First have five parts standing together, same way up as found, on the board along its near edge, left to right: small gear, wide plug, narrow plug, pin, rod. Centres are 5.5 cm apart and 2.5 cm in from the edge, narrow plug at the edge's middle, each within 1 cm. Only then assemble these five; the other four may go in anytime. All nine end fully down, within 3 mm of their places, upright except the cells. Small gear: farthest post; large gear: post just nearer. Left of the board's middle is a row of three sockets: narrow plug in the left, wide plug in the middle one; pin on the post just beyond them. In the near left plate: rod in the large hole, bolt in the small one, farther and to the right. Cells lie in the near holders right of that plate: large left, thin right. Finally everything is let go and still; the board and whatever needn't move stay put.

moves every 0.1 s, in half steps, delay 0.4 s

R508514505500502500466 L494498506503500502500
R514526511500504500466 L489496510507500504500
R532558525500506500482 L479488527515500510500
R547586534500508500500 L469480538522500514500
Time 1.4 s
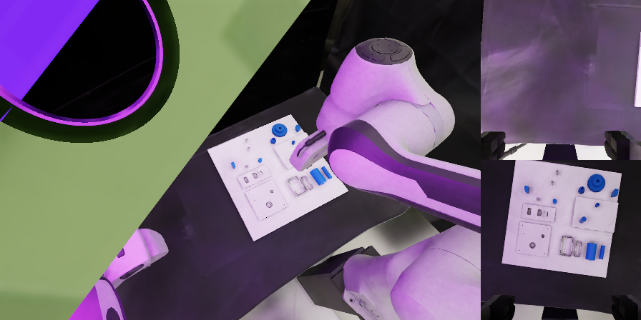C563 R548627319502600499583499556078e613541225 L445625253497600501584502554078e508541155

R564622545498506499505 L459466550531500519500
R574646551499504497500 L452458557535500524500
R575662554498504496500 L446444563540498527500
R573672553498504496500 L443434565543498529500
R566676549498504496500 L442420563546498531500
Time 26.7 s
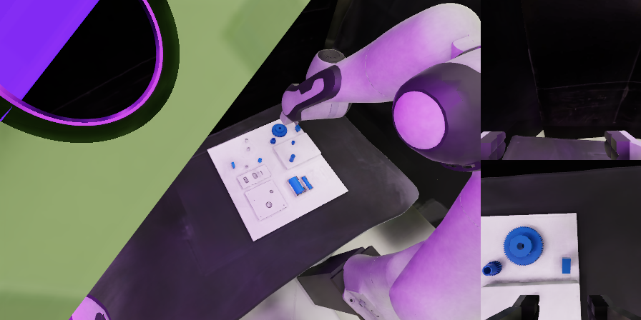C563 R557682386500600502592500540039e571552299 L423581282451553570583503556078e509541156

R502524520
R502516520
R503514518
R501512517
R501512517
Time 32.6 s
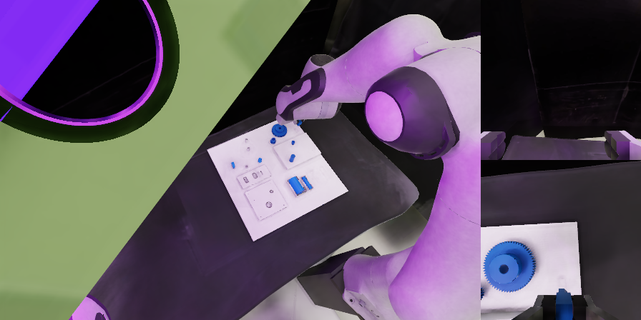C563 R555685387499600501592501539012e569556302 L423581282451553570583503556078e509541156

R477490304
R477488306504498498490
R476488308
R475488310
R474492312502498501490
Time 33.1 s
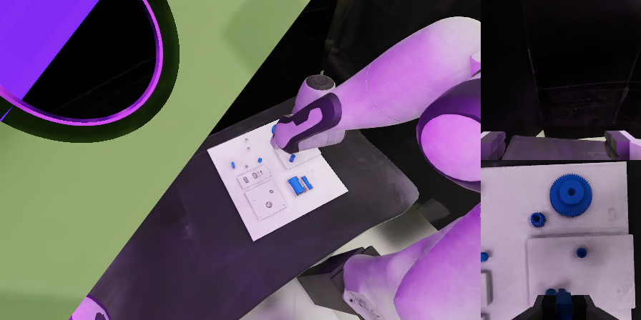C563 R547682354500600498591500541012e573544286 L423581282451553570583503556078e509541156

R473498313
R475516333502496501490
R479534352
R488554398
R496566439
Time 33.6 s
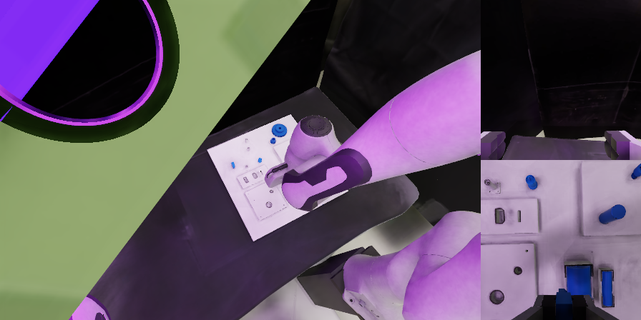C563 R541682321501600499591499542012e576538273 L423581282451553570583503556078e509541156

R502570471501500498490
R506570490
R508562498498494496490
R503554502498494496490
R500544504498494499490
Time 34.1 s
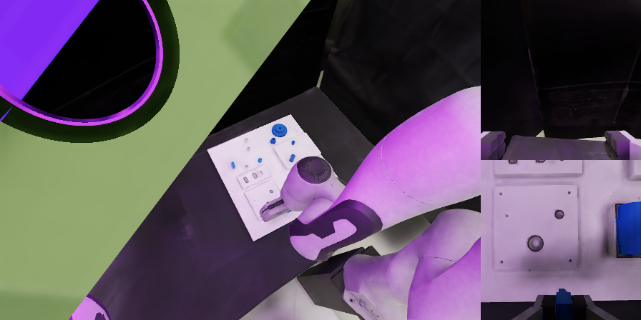C563 R537688302499600501591500542012e573538270 L423581282451553570583503556078e509541156

R496538502
R497530501
R497522501
R497518501
R497514498
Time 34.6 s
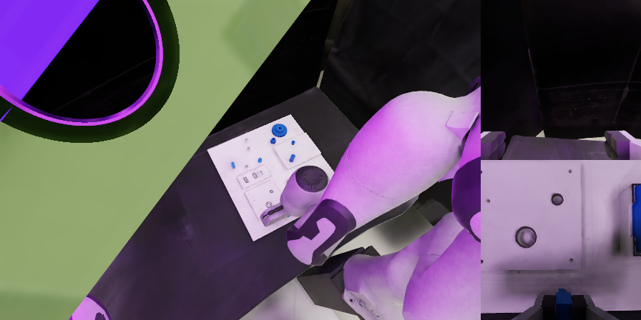C563 R538695302500600501590500543012e565543277 L423581282451553570583503556078e509541156

R498514499
R498510499
R500506500
hold
hold
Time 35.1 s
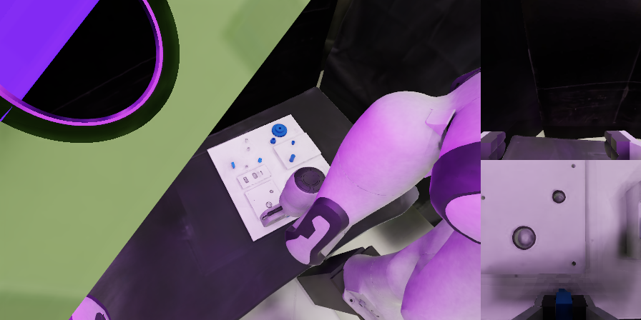C563 R538697302500600500590500544012e563544279 L423581282451553570583503556078e509541156

hold
R500498500500500500529
R500498500500500500529
R500498500500500500525
hold
hold
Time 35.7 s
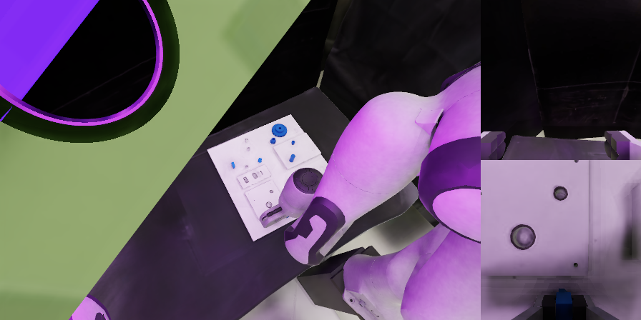C563 R538698302500600500589500545014e562545280 L423581282451553570583503556078e509541156

hold
hold
hold
R500482500
R500466500
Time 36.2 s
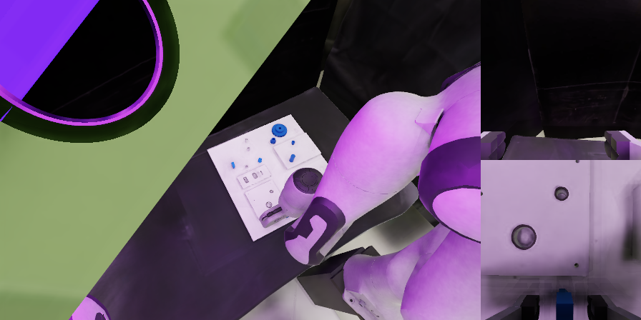C563 R538698302500600500589500545038e564544279 L423581282451553570583503556078e509541156

R498428503
R494392506
R458382533497502498500
R425384557494506499500
R394416582491508499500
R378448601489508498500
R372482611489508495500
R367504615487506494500
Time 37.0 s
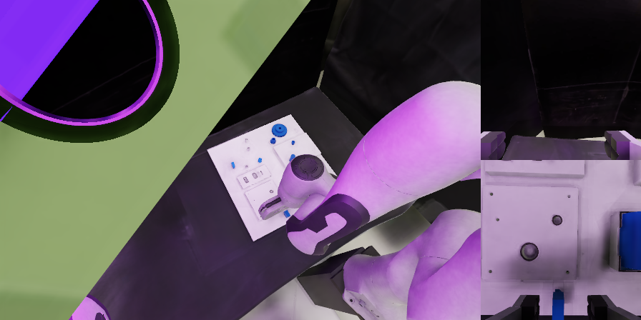C563 R534685309502600499589499545038e571539272 L423581282451553570583503556078e509541156

R364522620485506493500
R362530623484504492500
R371542613485504493500
R377548602484504495500
R404562567487502499500
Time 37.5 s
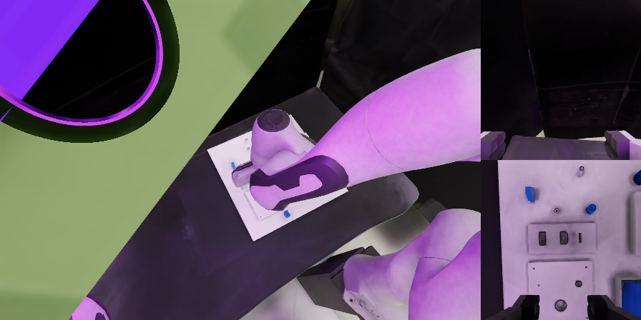C563 R513675330502600496591499541038e568541274 L423581282451553570583503556078e509541156

R426568539488502500500
R451562514490500501500
R463550498491500504500
R469530493492500505500
R471516494494500506500
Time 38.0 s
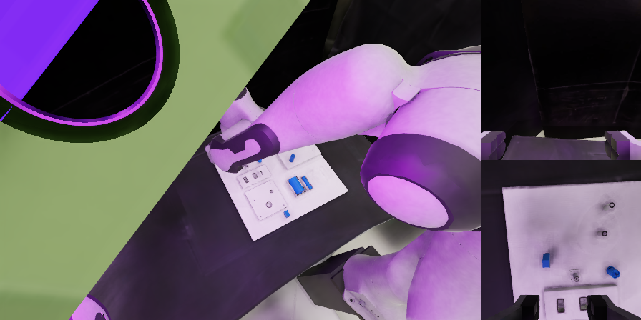C563 R497684349507599492592497538038e553553286 L423581282451553570583503556078e509541156

R471504494496500507500
R472496492496500507500
R472494492495500508500
R475492491495500508500
R475492491496500507500
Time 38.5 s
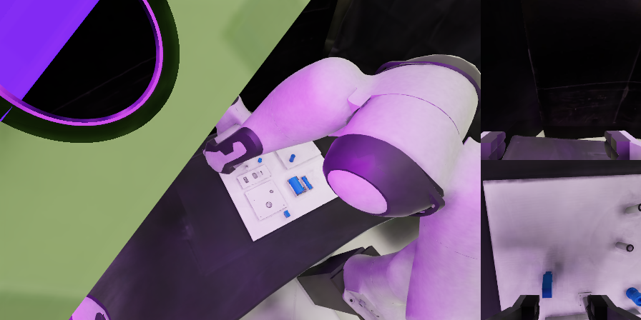C563 R496692350509599490592495539038e548560291 L423581282451553570583503556078e509541156

R475492491496500507500
R478494491497500505500
R485496493
R493498496
hold
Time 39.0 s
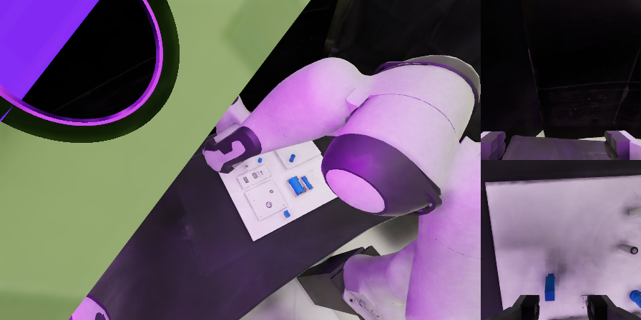C563 R494692350507599489592497538038e547560291 L423581282451553570583503556078e509541156

hold
hold
R503512499
R503522499500498500500
R503532499
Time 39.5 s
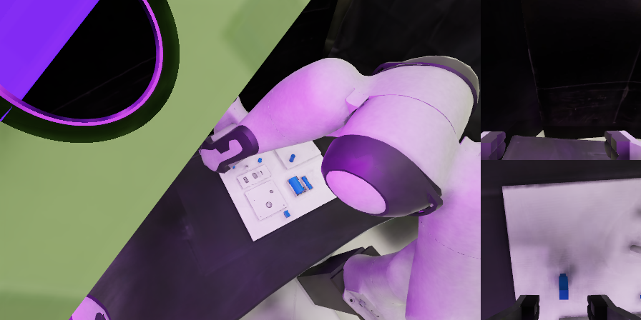C563 R492691349505599488592499538038e547560291 L423581282451553570583503556078e509541156

R502538501500496500500
R498532503
R497526505
R494516506
R494508506
R496504507
R496500507
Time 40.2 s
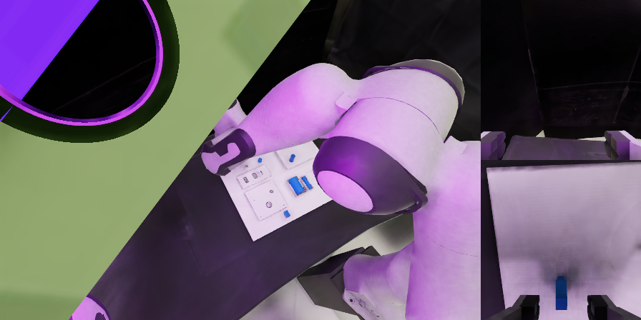C563 R493697348507599487592499540038e545563292 L423581282451553570583503556078e509541156

R497500505
R498502503
hold
hold
hold
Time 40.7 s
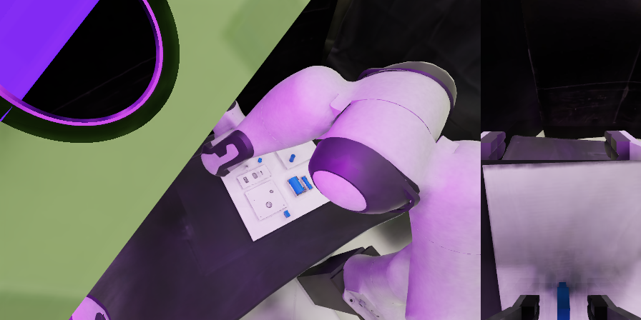C563 R493698348507599488591499540038e545564293 L423581282451553570583503556078e509541156

hold
hold
hold
hold
hold
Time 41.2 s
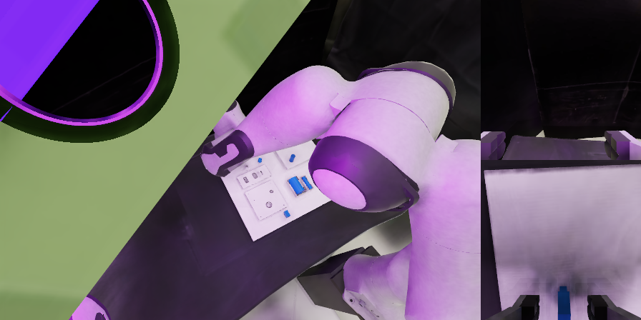C563 R492698349506599488592499540038e545564293 L423581282451553570583503556078e509541156

hold
R503498499500500500467
R503498499500500500467
R503498499500500500482
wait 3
R501482498
R501466498
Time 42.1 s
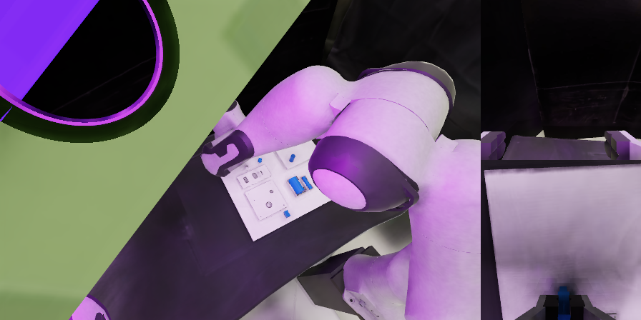C563 R492698349506599488592499540008e545564293 L423581282451553570583503556078e509541156

R520442484
R540420471
R582424440499498497500
R619434416
R647454396
R660468388501496498500
R664478385
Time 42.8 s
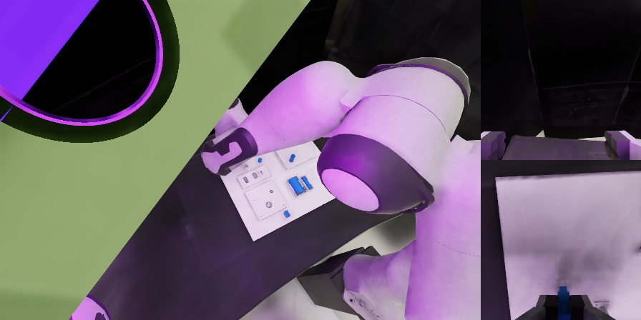C563 R495692347504599488592501540008e549559290 L423581282451553570583503556078e509541156

R663480387
R660480388503496499500
R656482390
R641488399
R626496409502494501500
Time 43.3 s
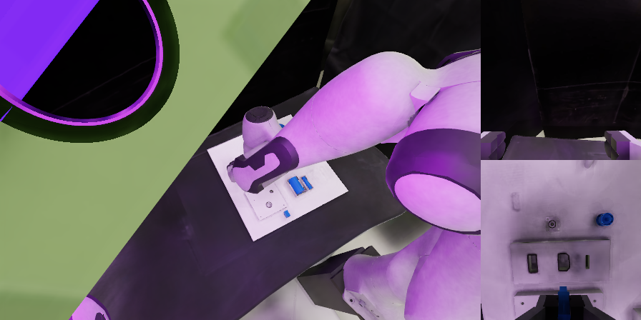C563 R520689329506599487591500541008e561546282 L423581282451553570583503556078e509541156

R596510430502494501500
R570524449
R541532472
R518538486
R506540494499498497500
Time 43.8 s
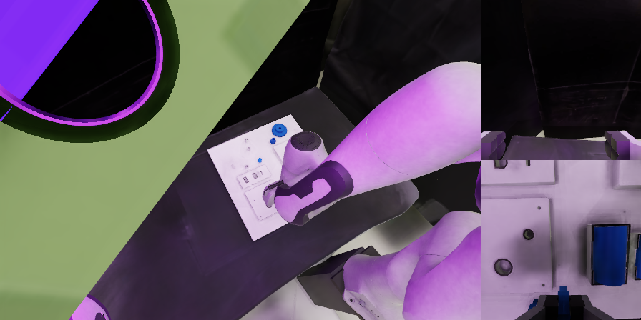C563 R545690312506599488591499543008e572540275 L423581282451553570583503556078e509541156

R503542499
R500538500
R498534503
R496526507
R496520507
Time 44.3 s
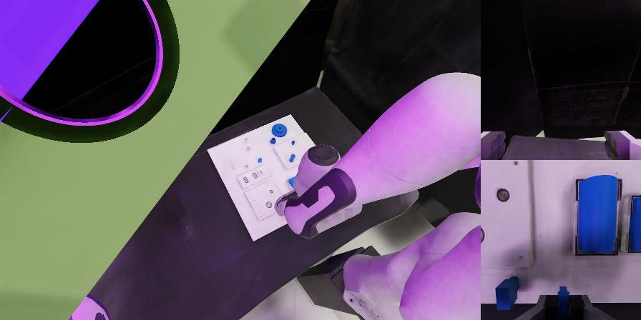C563 R550694308506599489590500544008e571541277 L423581282451553570583503556078e509541156

R494516506
R494514506
R494512506
R494512506
R495512504
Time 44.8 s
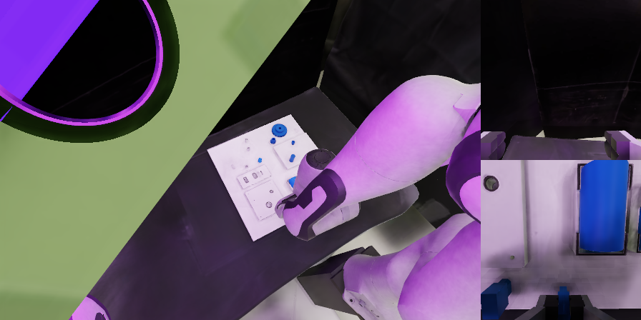C563 R551696307506599489590499544008e568543280 L423581282451553570583503556078e509541156

R498510503
R499506502
hold
hold
hold
hold
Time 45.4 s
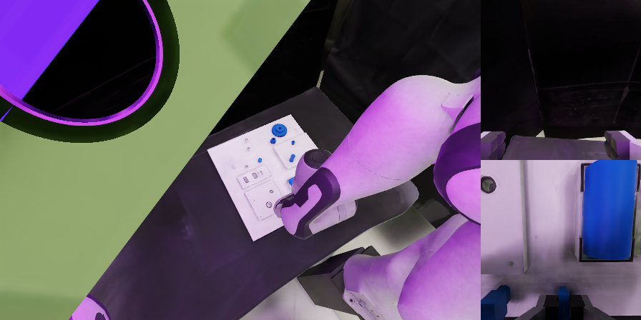C563 R550698308507599488590499544008e567544281 L423581282451553570583503556078e509541156

R500498500500498500532
R500498500500498500532
R500498500500498500523
hold
hold
hold
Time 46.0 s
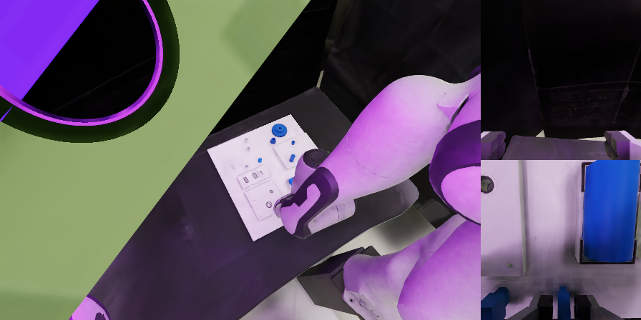C563 R550698308507599488590499544038e567544282 L423581282451553570583503556078e509541156

hold
hold
hold
R500480500
R500462500
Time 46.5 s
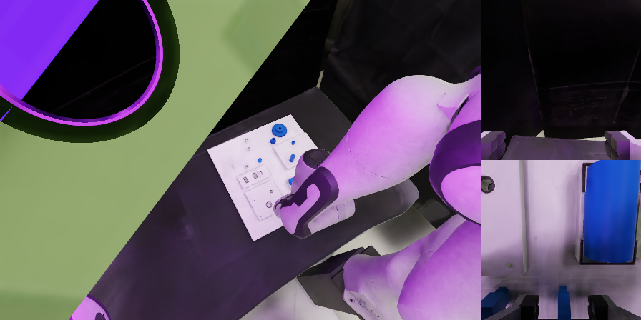C563 R550698308507599488590499544039e567543281 L423581282451553570583503556078e509541156

R497422505
R491386506501502503500
R477382552504506505500
R466392592505506508500
R459426630507506507500
R454460657507504504500
R456488673504502500500
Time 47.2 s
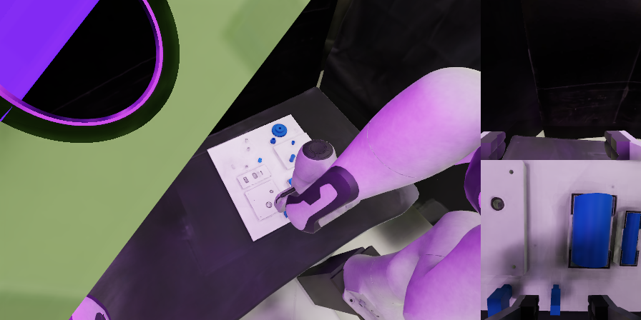C563 R549688313508599490588498547039e573540276 L423581282451553570583503556078e509541156

R456508680504502498500
R453522685504502498500
R449530687503500499500
R448544673
R447556660500500500500
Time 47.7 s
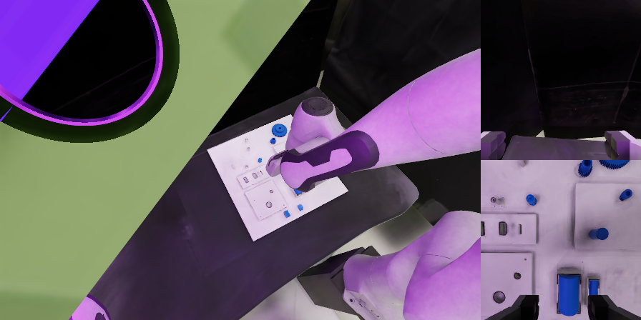C563 R541675341501600497589501545039e577539276 L423581282451553570583503556078e509541156

R457572614
R467584576
R476578539
R480566521
R484544514
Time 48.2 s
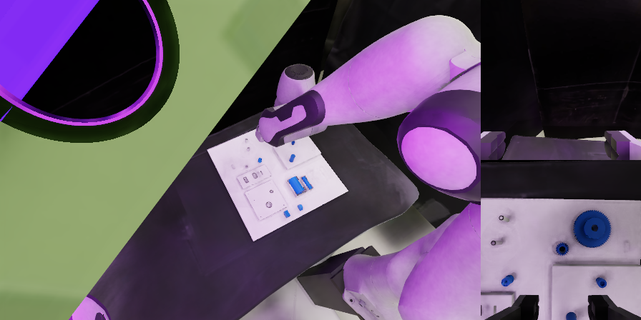C563 R534680371501600501589498545039e565549290 L423581282451553570583503556078e509541156

R485530512
R486514510501502506500
R487506509501502506500
R489500507501502506500
R489498507501504506500
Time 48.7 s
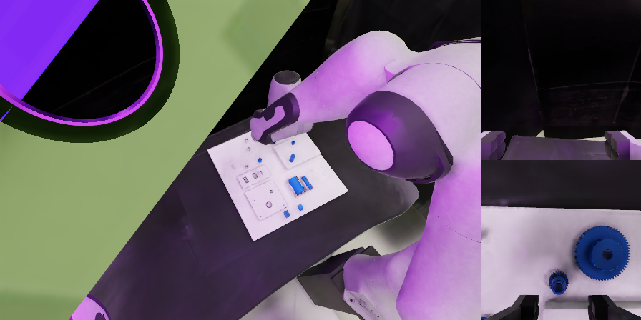C563 R533692375503600499589497546039e559558299 L423581282451553570583503556078e509541156

R489498507501504506500
R491500506
R495500504
hold
hold
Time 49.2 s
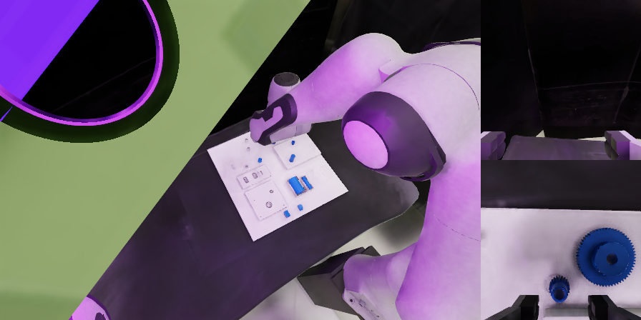C563 R532693376502600500589498545039e559559300 L423581282451553570583503556078e509541156

hold
hold
hold
hold
R500514496
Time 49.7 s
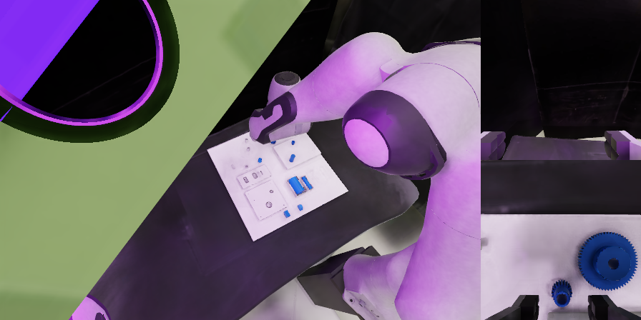C563 R531693376501600500590499544039e559559301 L423581282451553570583503556078e509541156

R501526494
R501532494
R502532497
R503520499
R502510501
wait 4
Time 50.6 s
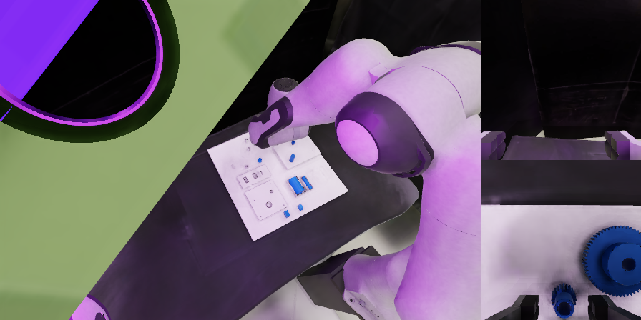C563 R532698375501600500590499544039e557562303 L423581282451553570583503556078e509541156

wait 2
R500498500500500500468
R500498500500500500468
R500498500500500500484
R500498500500500500495
R500498500500500500495
R501498498500500500495
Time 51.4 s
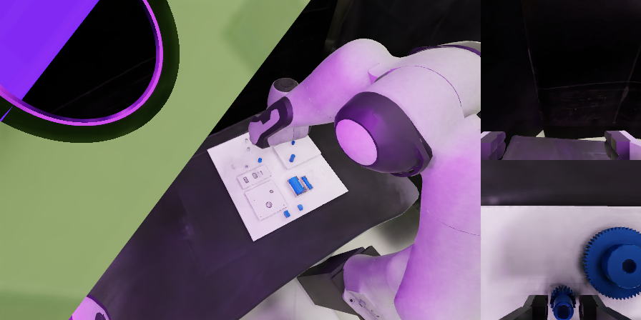C563 R532698376501600500590499544014e557562303 L423581282451553570583503556078e509541156

R501480498
R501464498
R497444467
R496428434
R497434376
R498446329
R500462297
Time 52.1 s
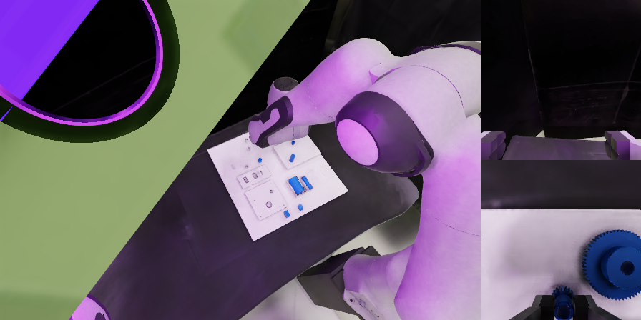C563 R531696377500600501590500544014e558560301 L423581282451553570583503556078e509541156

R503474287
R507480285
R509482289
R509484293
R507484297
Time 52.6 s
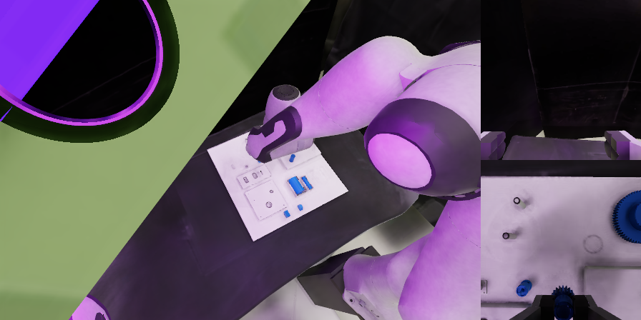C563 R527689353499600499589501545014e561551289 L423581282451553570583503556078e509541156

R507490308
R506496317
R509508350
R510518379
R513530423
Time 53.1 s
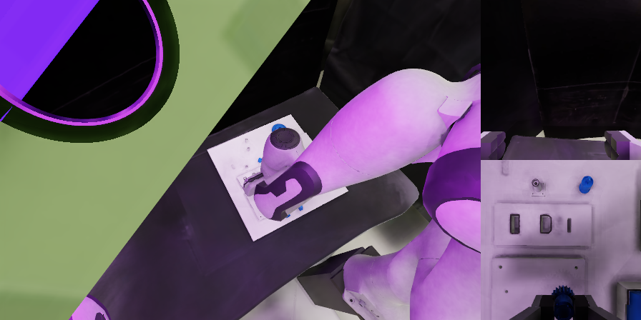C563 R525689318501600500589499545014e563543275 L423581282451553570583503556078e509541156

R515538457
R515542479
R517544492
R515540495
R510534495
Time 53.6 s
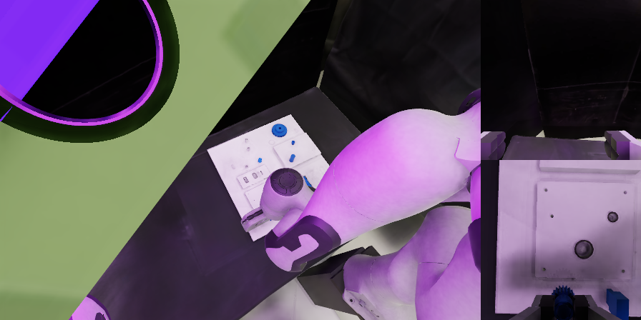C563 R523691297500600500589500546014e562542269 L423581282451553570583503556078e509541156

R506526494
R503518495
R503514495
R503512495
R505510496
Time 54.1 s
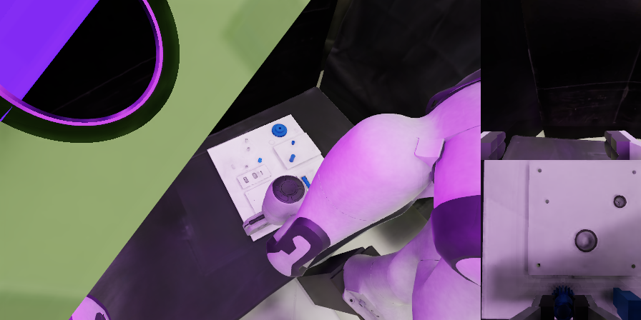C563 R525696297500600500589500545014e558545272 L423581282451553570583503556078e509541156

R505510496
R505510496
R502508497
R502504497
R499502497
hold
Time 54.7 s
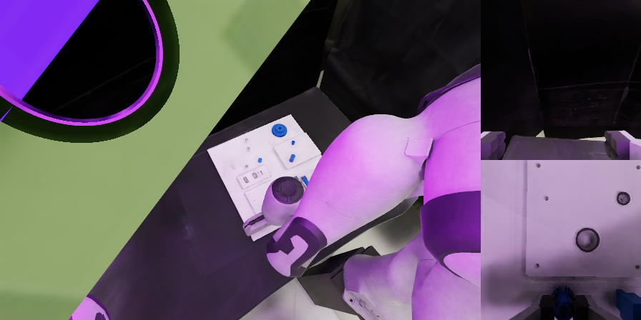C563 R525697296501600500589499545014e557546273 L423581282451553570583503556078e509541156

hold
R500500500500500500526
R500500500500498500526
R500500500500498500518
hold
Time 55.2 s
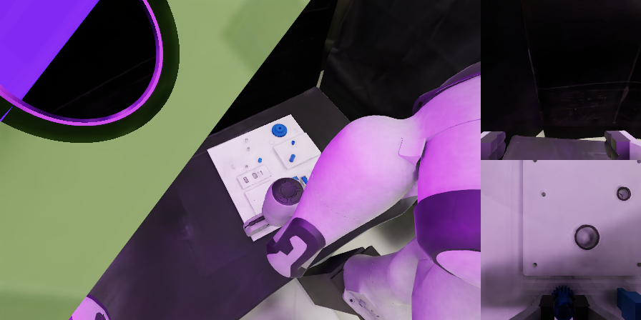C563 R526698296501600500590499544014e556546274 L423581282451553570583503556078e509541156

hold
hold
hold
hold
R500480500
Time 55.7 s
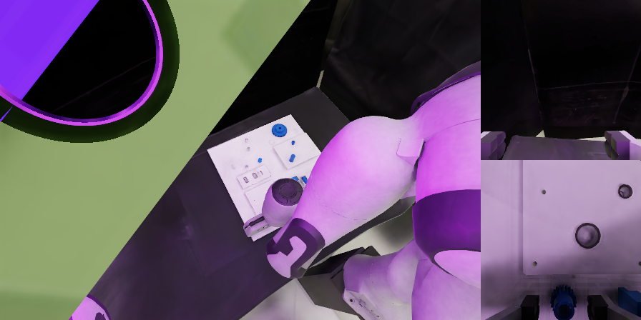C563 R526698296501600500590499544039e556546273 L423581282451553570583503556078e509541156

R500462500
R499422513
R498386522497498498500
R490384565492500497500
R484394601488502500500
R481426639485502498500
R483458664484498495500
R481486677484498492500
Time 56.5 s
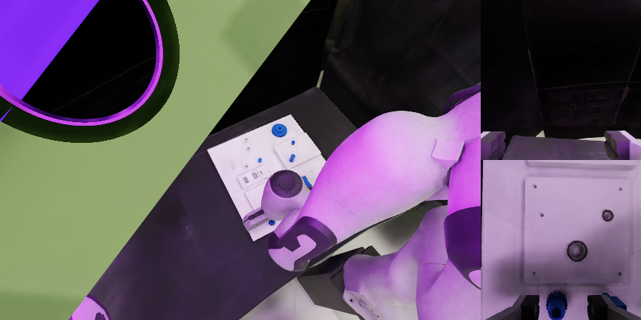C563 R525689302503600501589497545039e562542270 L423581282451553570583503556078e509541156

R478504682485498490500
R474526670485496490500
R471540659485496490500
R473560615486496492500
R474572576487496494500
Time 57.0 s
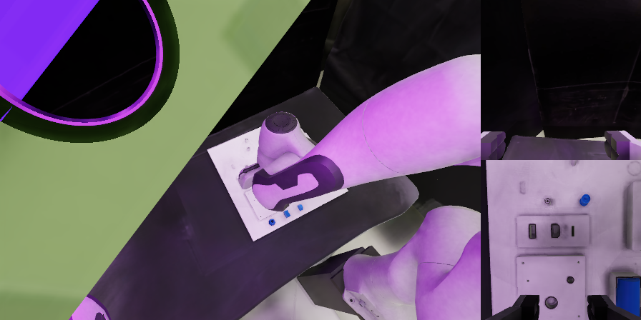C563 R522677332502600495590500543039e568541274 L423581282451553570583503556078e509541156

R478568536490496496500
R480558513491496499500
R482538503494496501500
R485522502495496504500
R486506503497498505500
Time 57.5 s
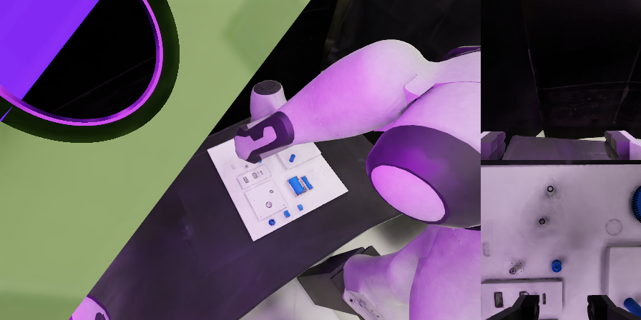C563 R520687354507599490590498543039e556551286 L423581282451553570583503556078e509541156

R488498504
R490492505
R491490504
R490490501
R490492501
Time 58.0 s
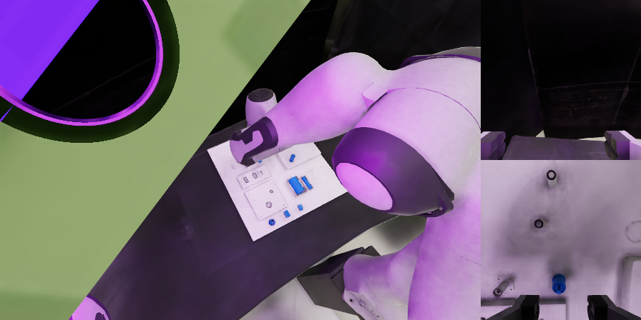C563 R519693354509599488590497544039e551556290 L423581282451553570583503556078e509541156

R493492500
R496492500
R498494499
R499496497
R500496496
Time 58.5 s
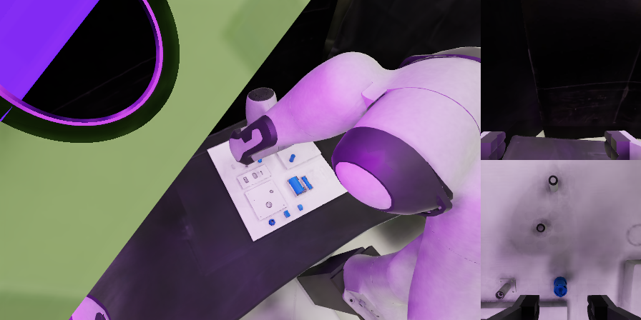C563 R518693354507599488590499544039e551556290 L423581282451553570583503556078e509541156

R500496496
R502496497
R501496498
R501496498
R501496498
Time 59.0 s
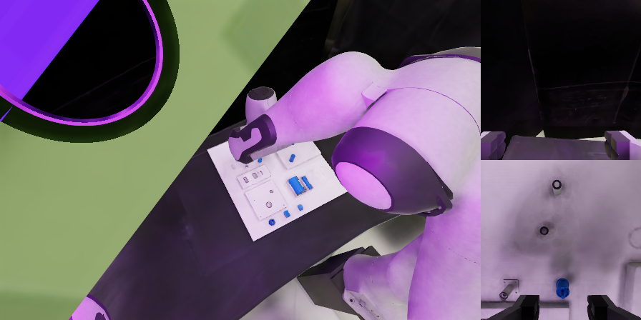C563 R518693354507599488590499544039e551556290 L423581282451553570583503556078e509541156

R501496498
hold
hold
hold
hold
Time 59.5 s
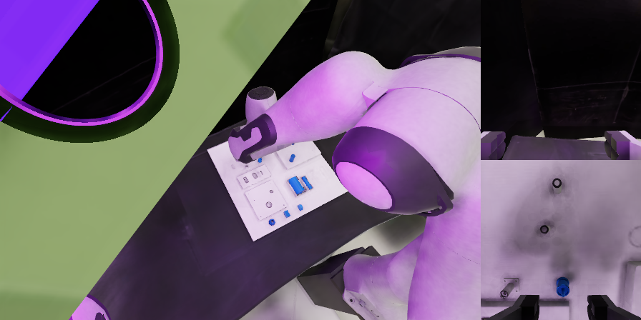C563 R518692354507599487590500544039e551556290 L423581282451553570583503556078e509541156

hold
R502514497
R502526497
R504538498
R503548499
R502548504
R500544507
R499534509
